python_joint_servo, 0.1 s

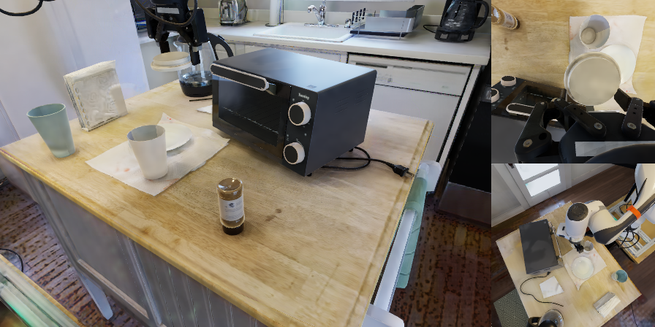R joints -8 -5 -1 -131 -1 127 -5, 502 -82 242, 2 0 -100, 6 100 0, 85. Camera 14 -558 405, 70 46 -54, 53 -85 -4
arm.servo_j([-0.137, -0.091, -0.019, -2.279, -0.013, 2.216, -0.087])
arm.gripper.move(0.085)

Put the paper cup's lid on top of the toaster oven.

arm.servo_j([-0.152, 0.185, -0.037, -1.886, -0.001, 2.073, -0.023])
arm.gripper.move(0.070)
